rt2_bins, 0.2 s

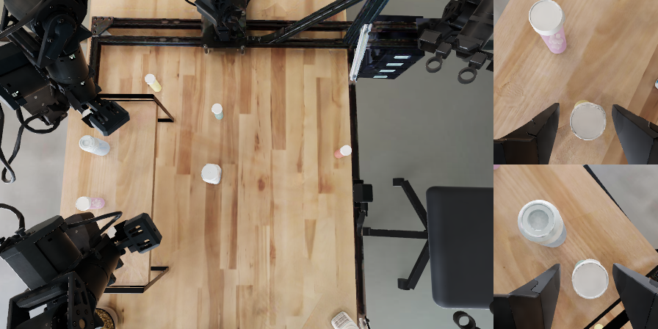R 254 -143 196, 25 31 -92, 78 -63 0, 46. L 185 88 199, 18 -35 -92, -90 -44 0, 46. Camera -65 21 730, 0 -13 -99, -100 -1 0

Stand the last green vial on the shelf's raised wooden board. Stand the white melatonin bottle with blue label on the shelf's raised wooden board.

0 119 117 147 129 127 135 81 125 127 145 128 128 124 31
